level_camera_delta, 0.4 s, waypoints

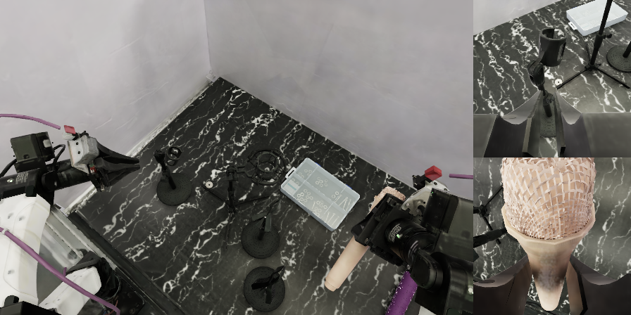R 259 566 148, 3 80 60, 87 28 -41, 33. L -240 596 316, 91 14 39, 38 8 -92, 11. Camera 853, 0 87 49, 100 0 0

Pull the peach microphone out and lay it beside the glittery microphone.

R532576467470504504467 L527463507494509493490
